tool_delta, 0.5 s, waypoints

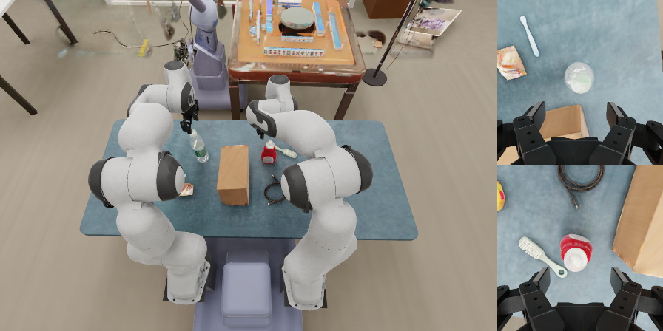R 88 988 729, -4 100 -2, -97 -4 -23, 70. L -266 936 753, 0 100 0, 26 0 97, 70. Camera 1224, -1 87 50, 100 1 0

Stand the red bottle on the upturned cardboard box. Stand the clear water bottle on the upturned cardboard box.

R493494496504499497499 L500500498500500500501
